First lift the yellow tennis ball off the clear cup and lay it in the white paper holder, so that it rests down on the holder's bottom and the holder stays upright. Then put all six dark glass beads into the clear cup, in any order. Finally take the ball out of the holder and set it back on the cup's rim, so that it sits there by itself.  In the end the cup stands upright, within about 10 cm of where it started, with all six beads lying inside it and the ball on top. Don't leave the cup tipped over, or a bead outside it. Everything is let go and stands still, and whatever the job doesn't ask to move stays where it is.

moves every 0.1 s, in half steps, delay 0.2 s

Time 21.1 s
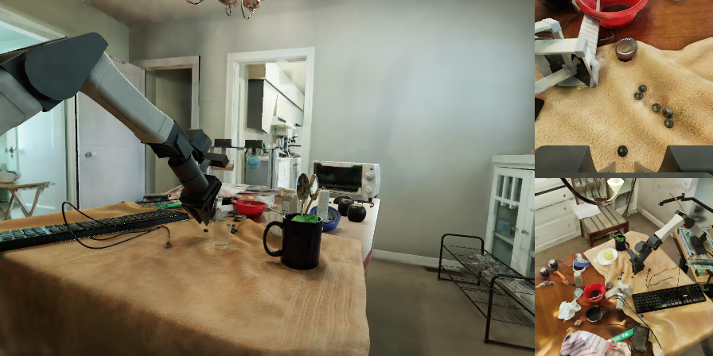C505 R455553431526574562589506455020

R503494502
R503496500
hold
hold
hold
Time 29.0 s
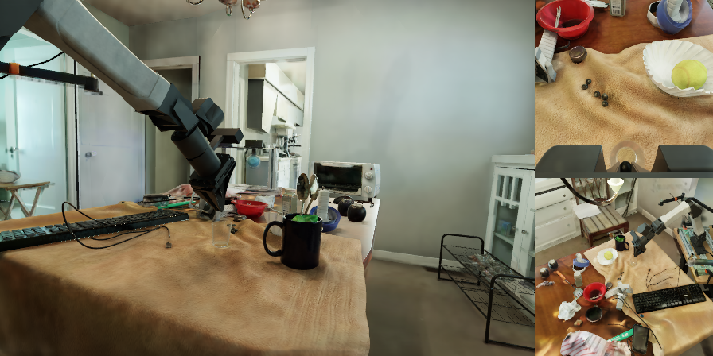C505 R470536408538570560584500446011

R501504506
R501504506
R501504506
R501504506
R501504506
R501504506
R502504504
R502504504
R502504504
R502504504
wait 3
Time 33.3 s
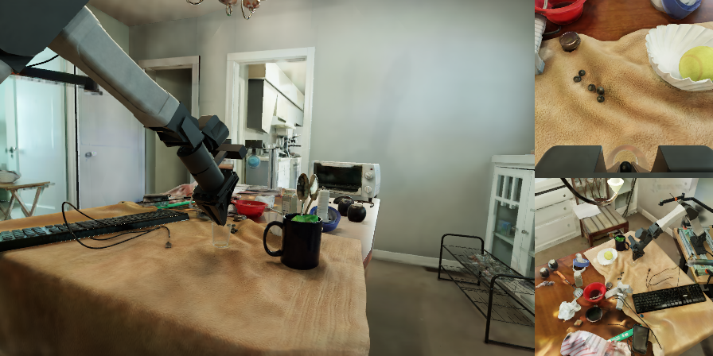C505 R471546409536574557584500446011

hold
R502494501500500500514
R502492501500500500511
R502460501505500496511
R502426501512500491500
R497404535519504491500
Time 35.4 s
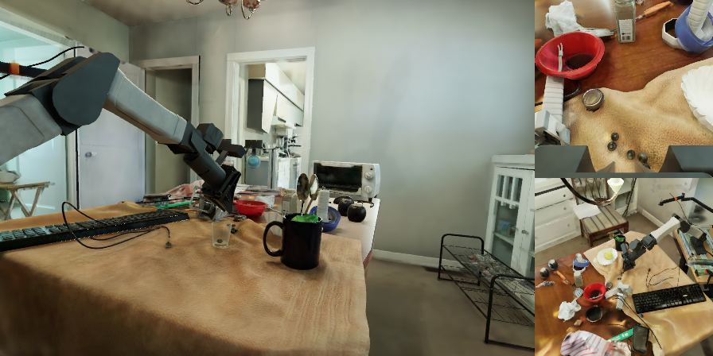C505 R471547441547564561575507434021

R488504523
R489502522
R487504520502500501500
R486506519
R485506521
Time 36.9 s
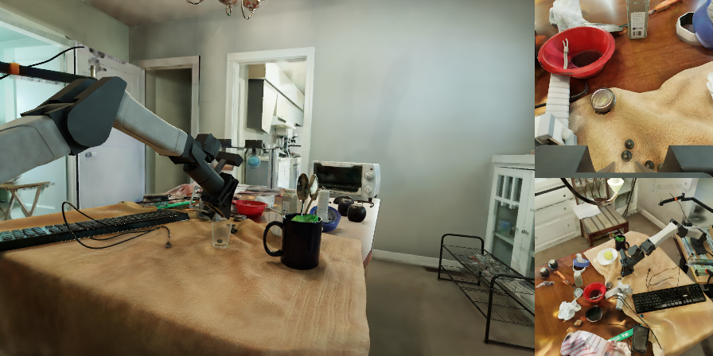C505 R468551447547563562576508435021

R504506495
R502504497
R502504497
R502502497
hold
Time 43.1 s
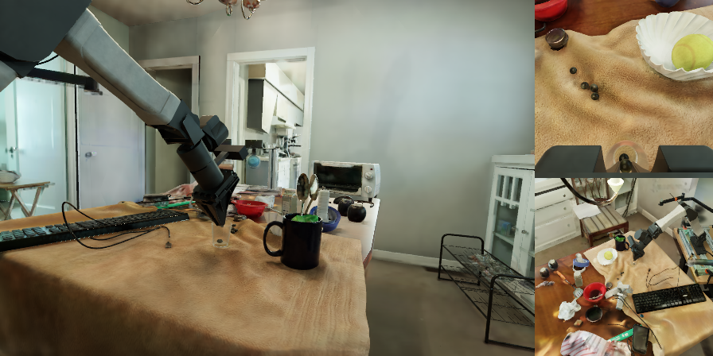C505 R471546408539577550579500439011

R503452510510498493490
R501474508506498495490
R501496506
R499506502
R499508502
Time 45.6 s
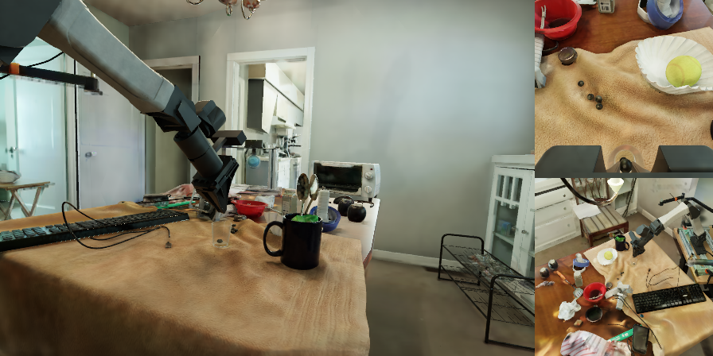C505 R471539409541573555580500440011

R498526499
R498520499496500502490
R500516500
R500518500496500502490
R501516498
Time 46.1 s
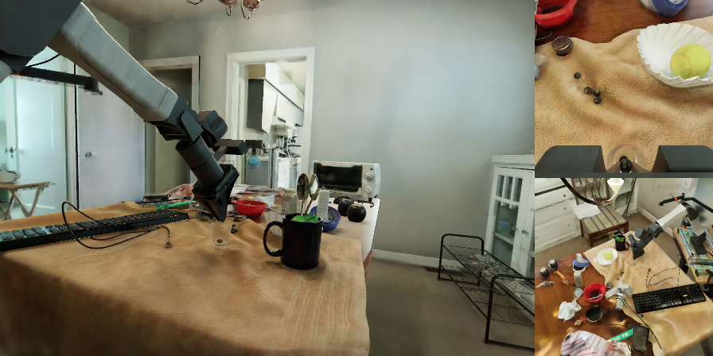C505 R471544409539576552580499440011

R500510500
hold
hold
R502496501
R502496501
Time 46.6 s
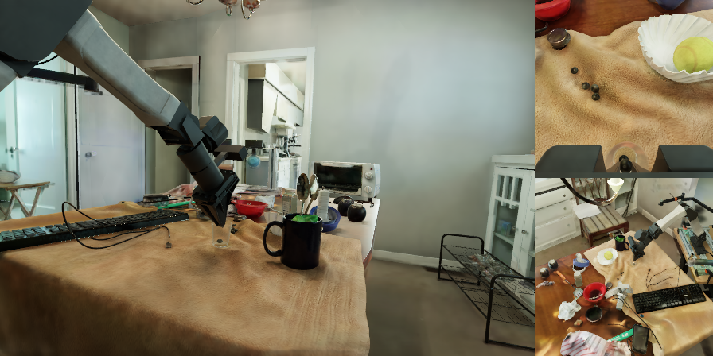C505 R471547409539577551580499440011

R502496501
hold
R502496501
hold
hold
hold
R502496501
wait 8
R502496501501500498514
R502494501503500500511
R502462501508500496510
R502428501513500492500
R503408532520496497500
R506390562523494502500
R507428582519490511500
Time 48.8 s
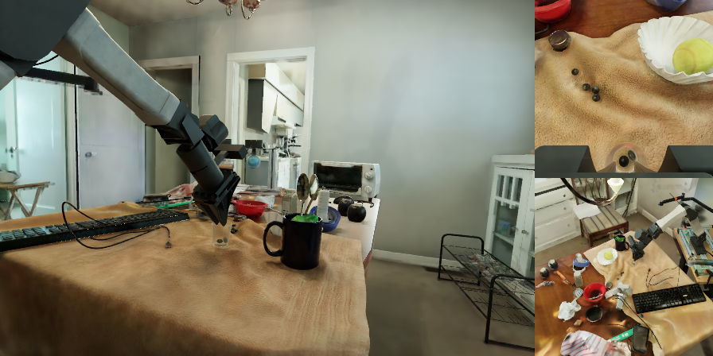C505 R471544409539575553580500440021

R502490581509490519500
R489574562492490531500
R475612521479492535500
R472616504477496531500
R474586501483498523500
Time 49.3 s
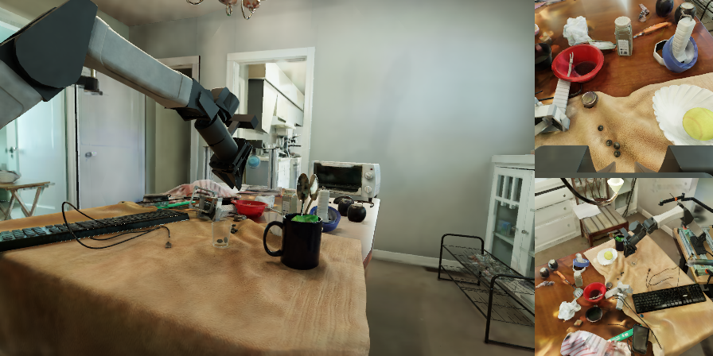C505 R477533429534567565584509447021

R485552517493498512500
R492540521497500508500
R489536514497500508500
R486540509496500509500
R482542504493500510500
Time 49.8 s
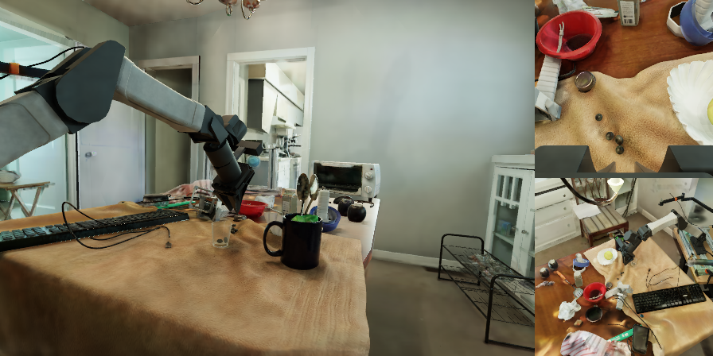C505 R477543431530573562584511447021

R482540504493500510500
R482538504494500508500
R480538503494500508500
R482538501494500508500
R483536503494500508500
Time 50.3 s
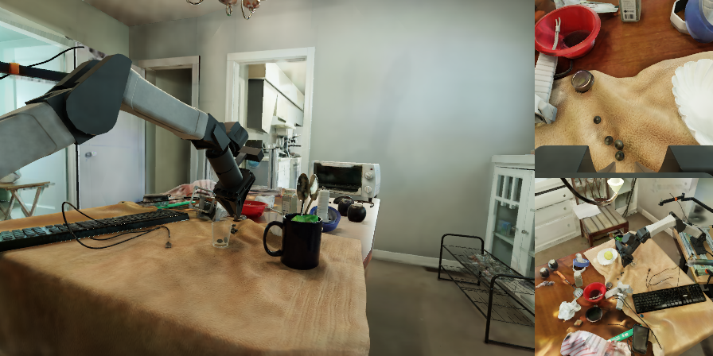C505 R477547432529574561584511447021

R484530501497500508500
R484524501497500508500
R483520500497500508500
R483520500497500508500
R484520498497500508500
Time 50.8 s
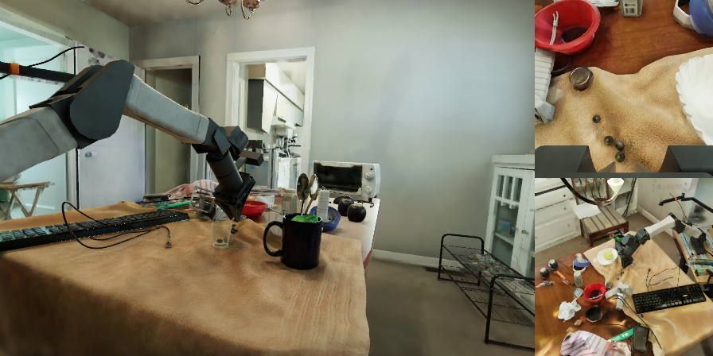C505 R476549432528574561584512447021

R484520498497500508500
R486520499495500506500
R487518498496500505500
R491514496
R495504496
R501500496
R502500494
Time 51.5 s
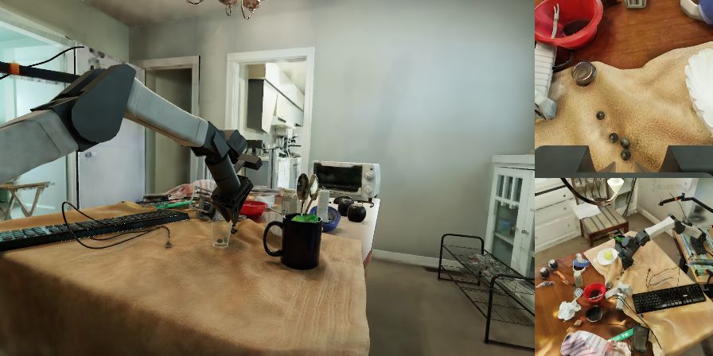C505 R474552433526576560584513447021

R501500496
R502498497
R504492501
R504490501
R504490501
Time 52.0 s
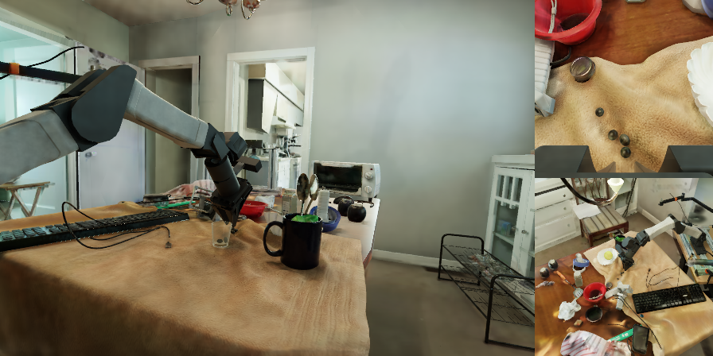C505 R474553432525577559584513447021

R504490501
R504490501
R504490501
R503490502
R502490501
R502490501
R502492501
R502492501
R504502511
R508508516
R509514522
R510526520
R503546510
R498566499492500504500
R495570496491500506500
R495568496491500506500
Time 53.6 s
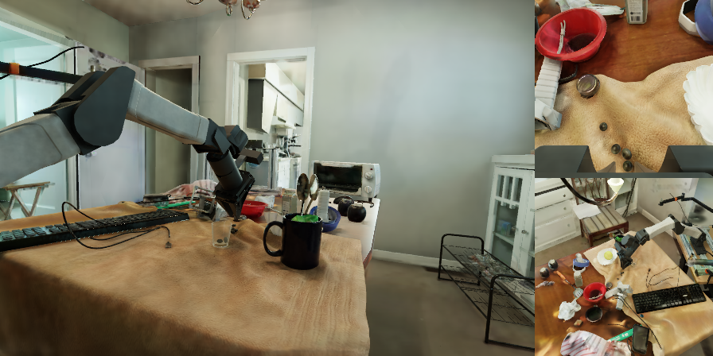C505 R476549436527573563584514448021

R497570498491500506500
R497570498491500506500
R497564498492500504500
R498552499495500504500
R499544502
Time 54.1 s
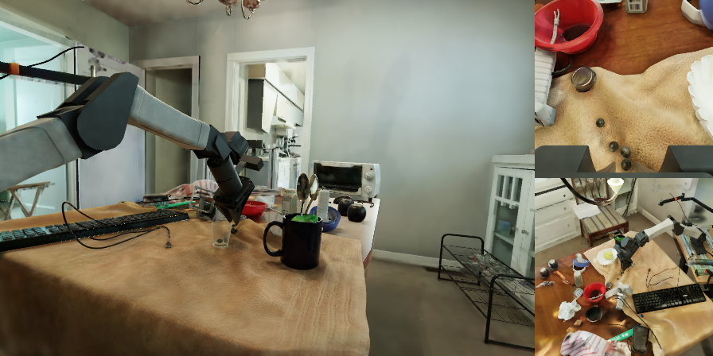C505 R475553435526575561584513448021

R497544500495500504500
R498544499495500504500
R498540499495500504500
R497526500
R500506503
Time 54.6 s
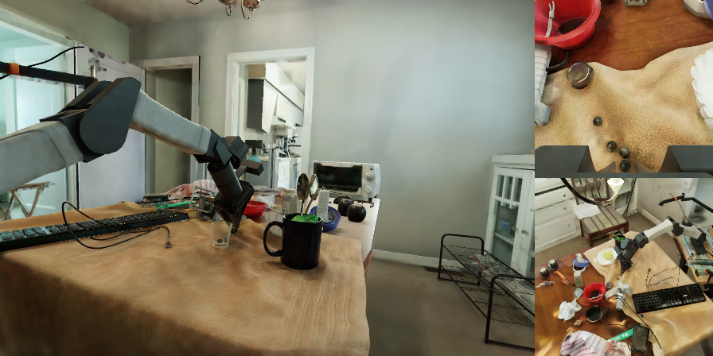C505 R475558435525576559584513447021

hold
hold
R499502502500500500486
R499502502500500500486
hold
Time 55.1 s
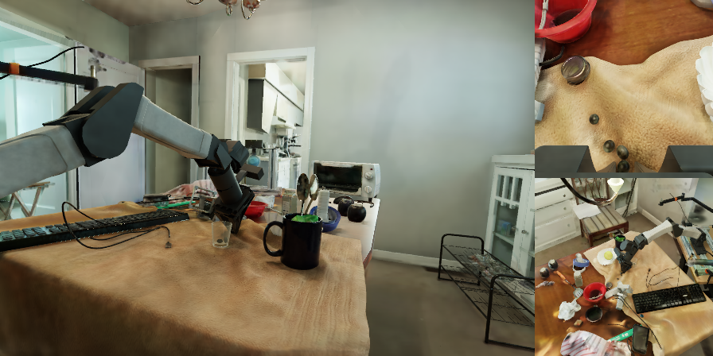C505 R475558435525576559584513447011

hold
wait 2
R502460507505500496490
R504418511513500492490
R504382505515498486490
R502348497517498483490
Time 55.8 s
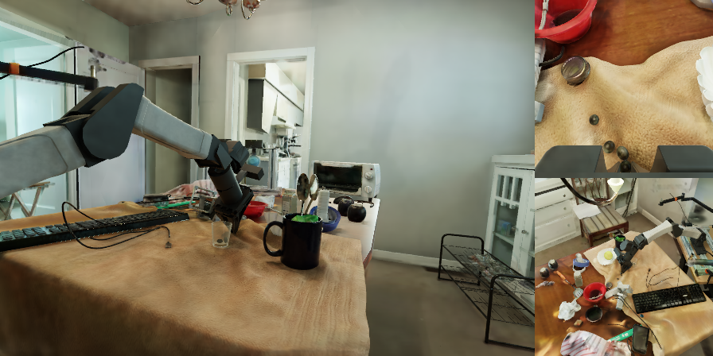C505 R476558435525576560584514447010

R504354498517498483490
R500350470509494477490
R492368437497492473490
R486406408487492478490
R487428403484494481490
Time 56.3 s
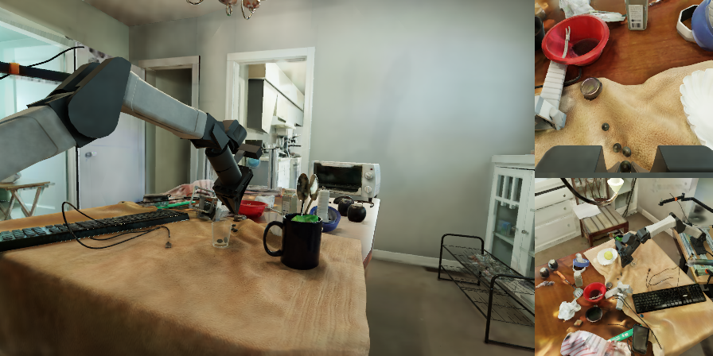C505 R475542432529572563586511449010

R492446410486496485490
R497468420487498490490
R500478433489500494490
R503482442491502496490
R506478445492502497490
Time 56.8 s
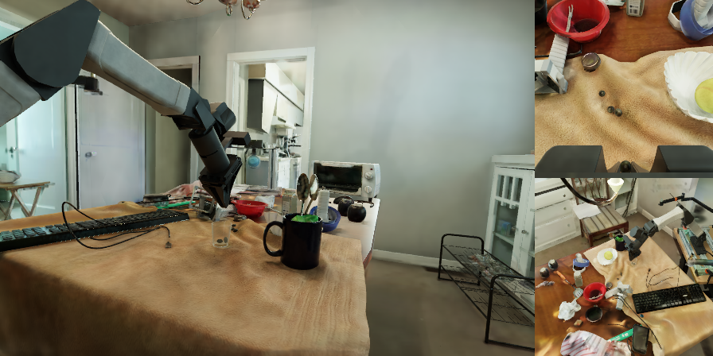C505 R470538419529577557588503452010

R506470452495502496490
R505466459496502495490
R506468465
R504472468498502496490
R504476468
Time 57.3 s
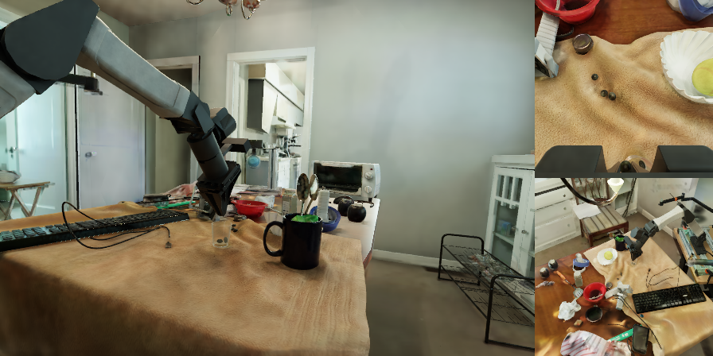C505 R470542414528580553587502451010

R507474470498502496490
R509472472
R509466477499502494490
R508464479500500493490
R508464479500500493490
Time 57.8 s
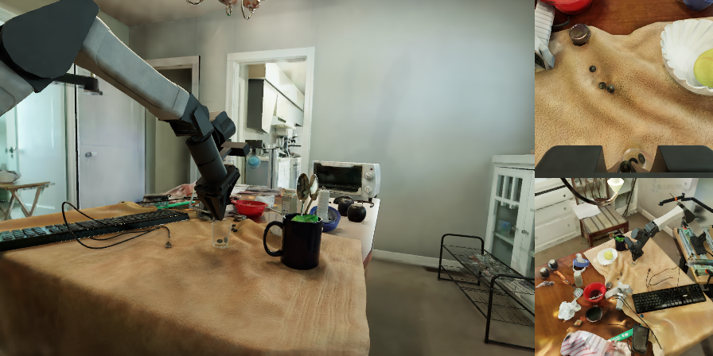C505 R469544412527581551587502450010

R508464479500500493490
R508464479
R507466483
R507472488
R503486492
R496504495
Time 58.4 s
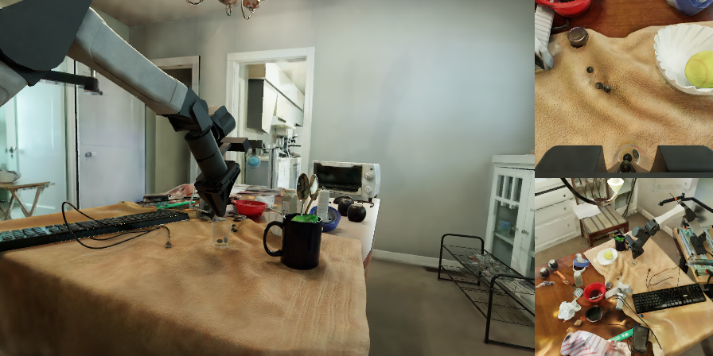C505 R471539410530580552587500450010

R494514495
R495514496
R497508500
R498504503
R500504503
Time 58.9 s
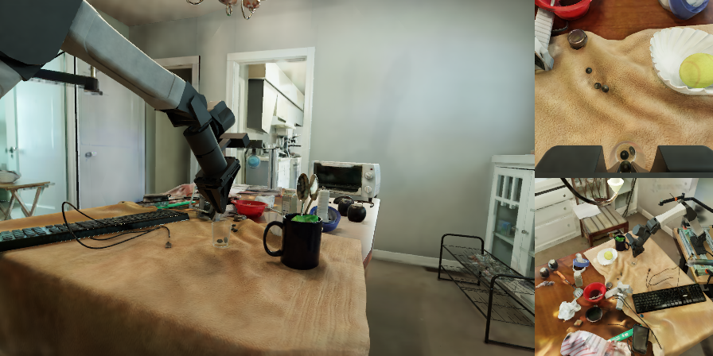C505 R470539409530580551587499450010

R500504503
R500504503
R499504504
R500504503
R500504503
R500504503
R500504503
R500504503
R500504503
R500504503
R500504503
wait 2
R500496503
R500496503
R500496503
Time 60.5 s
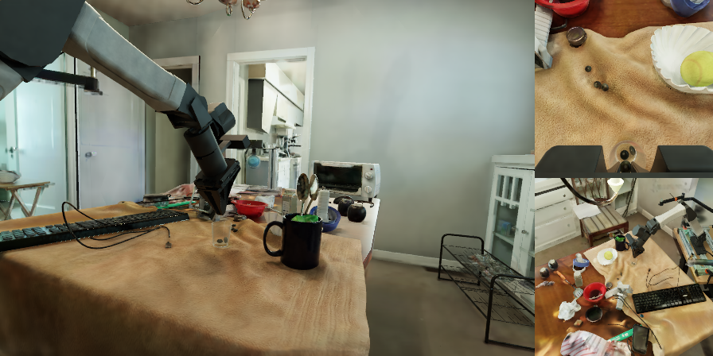C505 R470540409530581551587499450010

R502508501499500502490
R503518500
R503524500498500503490
R503526500496500502490
R504522498
R504518498498500503490
R506516499
R506516499499502502490
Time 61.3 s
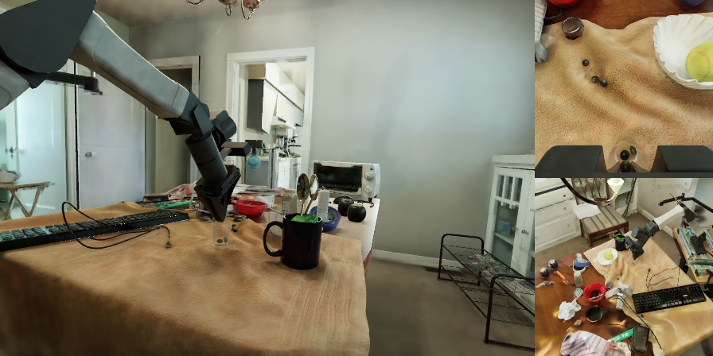C505 R470544409529583549587499450010

R506514499
R507506500
R507502500
R507500500
R506498502
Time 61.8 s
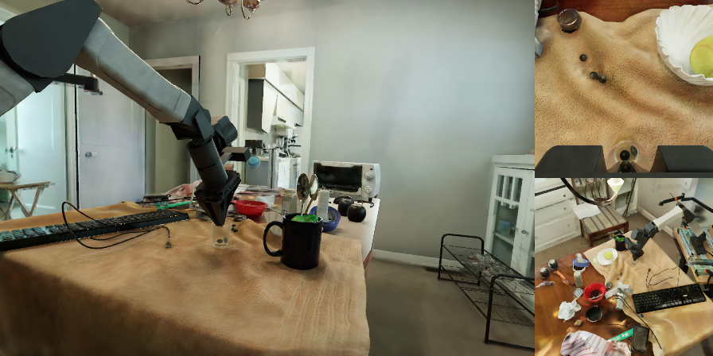C505 R470547408528584547587499450010

R506498502
R506498502
R504500501
hold
hold
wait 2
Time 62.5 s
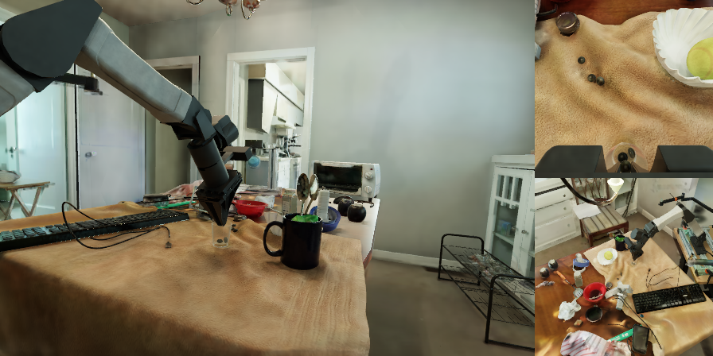C505 R471546409529583548586499450010

hold
R498500499499500502514
R498498499499500502512
R498466499504500498511
R498434499509500494500
R499410522516498482500
R499386542521498471500
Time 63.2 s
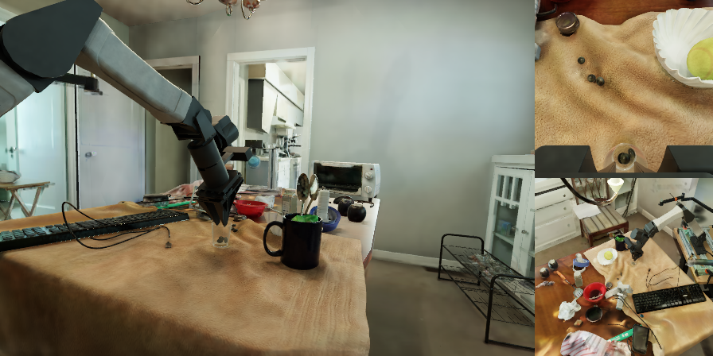C505 R471547409529583548586499450021

R499394569524498458500
R496412594524500451500
R494432582518500459500
R501456580515502459500
R513482580512508460500
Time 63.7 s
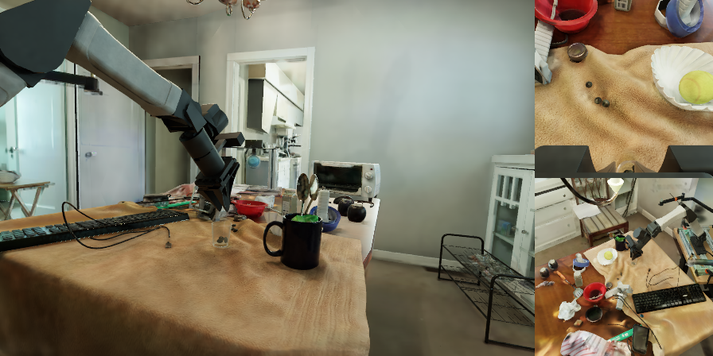C505 R469537419542572556586489450021

R517506567507510463500
R516524566504508471500
R505526571505504476500
R502516581508500479500
R498514573507498483500
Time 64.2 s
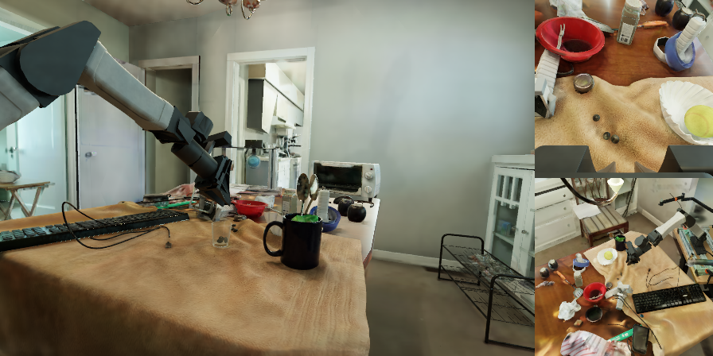C505 R471541433555561557581477446021

R499514559507498488500
R498514543504498491500
R498514533503498492500
R497508528500498493500
R492504524499496494500
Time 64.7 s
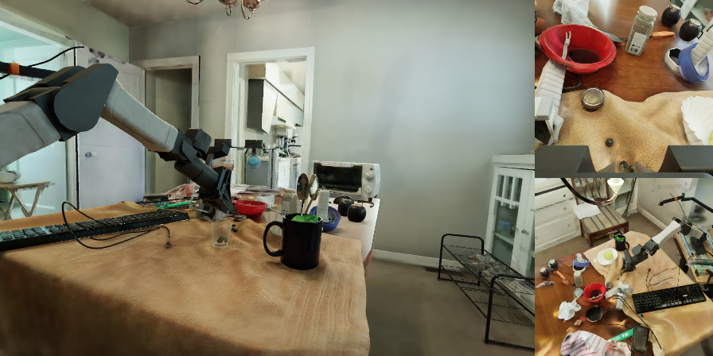C505 R472547443558556559580475446021

R490502520499496494500
R488506516498496496500
R489510514498496496500
R489514514498496496500
R489514514498496496500
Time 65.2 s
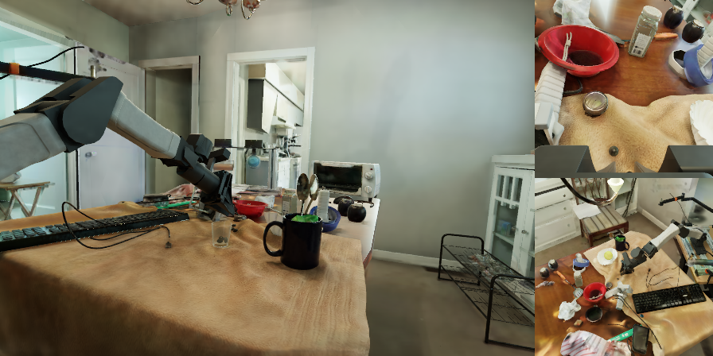C505 R472549446558555560580475445021

R489506514498496496500
R490498513
R489490512
R488490509
R488488509
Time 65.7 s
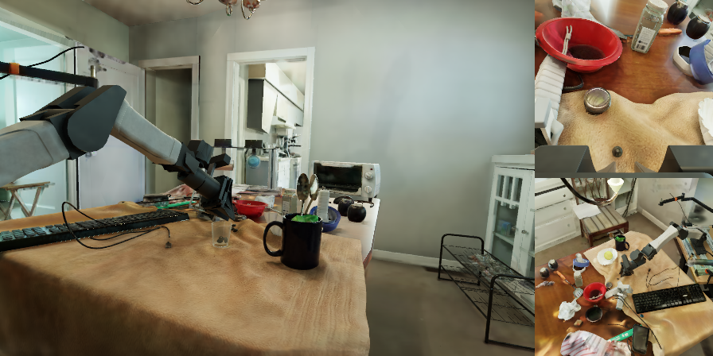C505 R472553447558556560580475446021

R488490509
R490490507
R495494504
hold
R505500496
R505500496
